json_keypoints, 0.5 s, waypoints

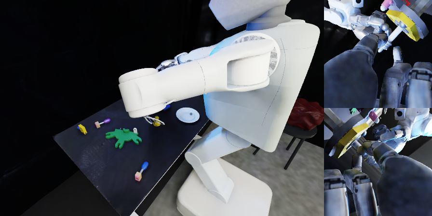R 502 -23 180, -22 84 -50, -97 -26 -1, 11, tips -43 -84 197, -42 -103 197, -26 -75 100, -5 -78 93, 13 -85 83. L 481 50 193, 23 -84 -49, 97 25 2, 20, tips -42 81 194, -41 108 194, -25 77 99, -4 79 94, 15 84 84. Camera -80 660 622, 51 -60 -62, -77 -64 0
{"right": {"points": [528.0, -124.2, 239.5, 516.7, -19.4, 180.0, 486.4, -27.5, 179.9], "thumb": [-42.7, -84.1, 197.3], "index": [-41.6, -103.3, 197.3], "middle": [-25.6, -75.4, 100.2], "ring": [-4.6, -77.8, 93.4], "little": [13.5, -84.6, 83.3]}, "left": {"points": [453.6, 150.4, 252.4, 500.2, 54.7, 193.5, 461.9, 44.7, 192.9], "thumb": [-41.7, 81.0, 194.5], "index": [-41.1, 108.0, 194.5], "middle": [-24.6, 76.6, 99.3], "ring": [-4.4, 78.7, 94.3], "little": [14.9, 84.1, 84.1]}}

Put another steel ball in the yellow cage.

{"right": {"points": [527.4, -124.3, 231.6, 511.1, -21.1, 171.7, 491.8, -26.2, 171.6], "middle": [-25.7, -75.5, 100.1], "little": [13.4, -84.7, 83.3]}, "left": {"points": [453.8, 150.4, 252.5, 501.2, 55.0, 193.5, 461.2, 44.5, 192.9], "thumb": [-41.6, 81.3, 194.3], "index": [-41.0, 107.7, 194.4]}}
